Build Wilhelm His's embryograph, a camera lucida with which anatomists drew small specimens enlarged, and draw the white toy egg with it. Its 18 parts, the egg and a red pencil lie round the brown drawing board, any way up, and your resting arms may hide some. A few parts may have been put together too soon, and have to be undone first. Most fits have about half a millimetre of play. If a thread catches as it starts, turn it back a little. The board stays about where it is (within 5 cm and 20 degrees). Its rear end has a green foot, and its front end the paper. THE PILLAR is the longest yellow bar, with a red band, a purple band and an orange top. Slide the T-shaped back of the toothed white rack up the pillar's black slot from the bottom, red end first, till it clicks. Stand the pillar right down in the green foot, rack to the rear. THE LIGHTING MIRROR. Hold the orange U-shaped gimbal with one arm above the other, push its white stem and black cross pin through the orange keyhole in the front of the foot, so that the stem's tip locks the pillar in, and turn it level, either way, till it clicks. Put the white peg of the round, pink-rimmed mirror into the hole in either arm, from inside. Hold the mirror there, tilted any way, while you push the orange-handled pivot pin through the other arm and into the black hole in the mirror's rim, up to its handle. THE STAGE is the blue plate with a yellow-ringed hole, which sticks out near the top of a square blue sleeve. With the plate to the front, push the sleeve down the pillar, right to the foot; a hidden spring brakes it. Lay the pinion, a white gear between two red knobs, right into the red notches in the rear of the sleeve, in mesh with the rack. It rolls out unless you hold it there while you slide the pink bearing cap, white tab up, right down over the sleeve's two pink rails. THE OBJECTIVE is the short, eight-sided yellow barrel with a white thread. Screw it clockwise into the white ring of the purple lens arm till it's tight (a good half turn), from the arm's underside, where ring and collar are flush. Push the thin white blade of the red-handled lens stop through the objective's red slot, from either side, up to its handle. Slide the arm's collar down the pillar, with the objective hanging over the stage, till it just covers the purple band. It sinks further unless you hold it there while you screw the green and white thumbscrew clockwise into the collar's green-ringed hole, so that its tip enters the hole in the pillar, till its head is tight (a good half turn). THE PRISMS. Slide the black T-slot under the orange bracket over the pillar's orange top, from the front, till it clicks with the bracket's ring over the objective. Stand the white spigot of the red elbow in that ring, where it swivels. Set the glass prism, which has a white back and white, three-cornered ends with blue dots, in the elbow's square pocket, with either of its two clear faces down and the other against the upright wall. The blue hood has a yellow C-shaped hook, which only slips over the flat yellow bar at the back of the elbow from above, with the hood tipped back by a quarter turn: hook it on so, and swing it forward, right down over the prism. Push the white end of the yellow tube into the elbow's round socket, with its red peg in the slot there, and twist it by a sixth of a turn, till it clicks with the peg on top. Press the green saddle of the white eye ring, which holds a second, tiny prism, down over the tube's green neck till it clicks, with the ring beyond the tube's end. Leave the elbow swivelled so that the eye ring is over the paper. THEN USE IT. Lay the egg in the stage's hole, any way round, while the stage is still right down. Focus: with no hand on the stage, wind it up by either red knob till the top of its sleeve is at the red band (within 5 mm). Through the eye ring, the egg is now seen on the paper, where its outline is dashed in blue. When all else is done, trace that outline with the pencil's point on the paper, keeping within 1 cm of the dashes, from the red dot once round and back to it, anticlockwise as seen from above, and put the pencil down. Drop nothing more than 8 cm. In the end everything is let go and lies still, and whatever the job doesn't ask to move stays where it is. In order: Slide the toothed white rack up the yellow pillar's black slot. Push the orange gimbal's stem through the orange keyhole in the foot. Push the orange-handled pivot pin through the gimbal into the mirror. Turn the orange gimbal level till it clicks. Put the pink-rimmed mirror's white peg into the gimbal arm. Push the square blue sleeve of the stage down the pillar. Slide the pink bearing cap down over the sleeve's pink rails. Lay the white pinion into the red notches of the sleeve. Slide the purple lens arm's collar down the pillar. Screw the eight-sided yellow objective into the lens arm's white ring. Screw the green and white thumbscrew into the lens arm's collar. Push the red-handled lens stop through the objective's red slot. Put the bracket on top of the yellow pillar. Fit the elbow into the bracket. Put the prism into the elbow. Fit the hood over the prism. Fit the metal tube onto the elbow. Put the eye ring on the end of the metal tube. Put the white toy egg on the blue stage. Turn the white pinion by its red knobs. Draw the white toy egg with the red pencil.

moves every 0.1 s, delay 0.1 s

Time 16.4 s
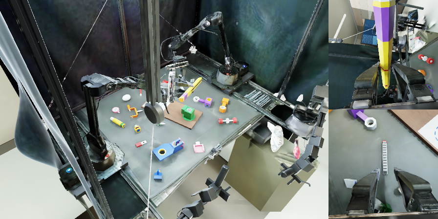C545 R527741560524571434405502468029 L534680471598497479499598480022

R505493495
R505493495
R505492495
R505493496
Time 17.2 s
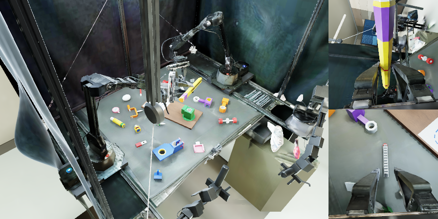C545 R528740559523570432405501468029 L534680471598497478498598480022

hold
hold
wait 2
R500507494501500501500
R501514489
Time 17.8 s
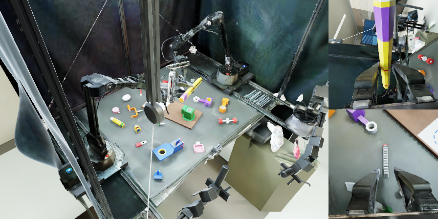C545 R528740559523570432405501469029 L534680470598497478498598480022

R501513489
R502512488
R504513488
R504511491
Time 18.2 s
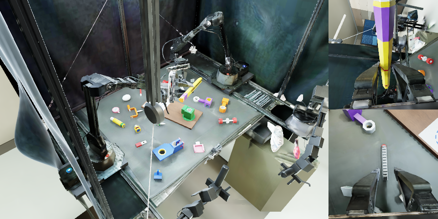C545 R528743556521571433405499469029 L534680470598497478498598480022

R504510490
R504510490
R504511491
R503509493
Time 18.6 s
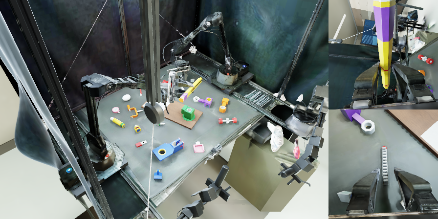C545 R529745554521571433405499469029 L534680470598497478498598480022

R504509493
R504509493
R504509491
R504508493
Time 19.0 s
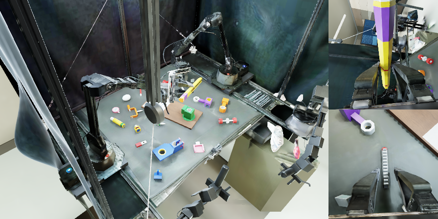C545 R530747552521571433405499469029 L534680470598497478498598480022

R504507494
R503506496
R503505497
R503504497
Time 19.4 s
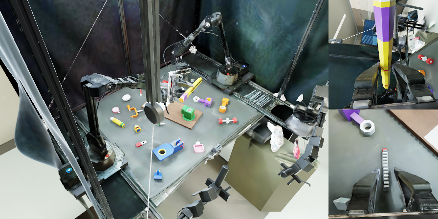C545 R530748551521571433405499469029 L534680470598497478498598480022

R502504497
R502503498
R501502499
hold
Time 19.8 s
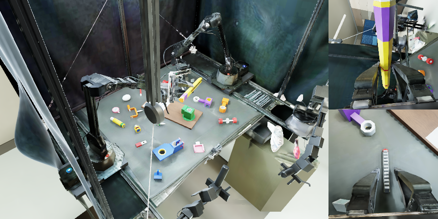C545 R531749551522571433405500469029 L534680470598497478498598480022

hold
R500500500500500499471
R500500500500500500471
R500500500500500500485
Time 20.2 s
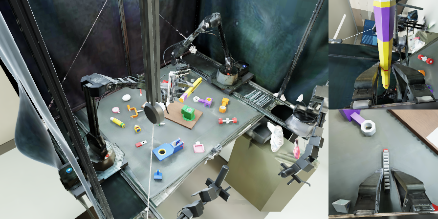C545 R531749551523570433405500469011 L534680470598497478498598480022

R500500500500500500494
R500500500500500500494
R500500500500500500494
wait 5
R501485499 L499503507505499495490
R502471498499499499494 L497506513512497490490
R495460498501497505494 L497510518513495489490
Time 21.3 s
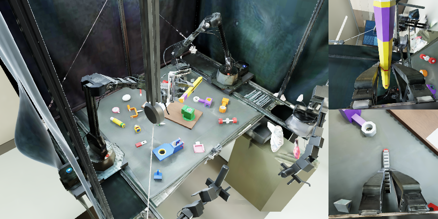C545 R531747550523570432405501468007 L534679471597494478502599485022

R487458499503496511494 L496512520512494491490
R483464499504496512494 L496511517509494493490
R479466499505495516494 L495511519511493492490
R475466498506494520494 L494514521513492491490
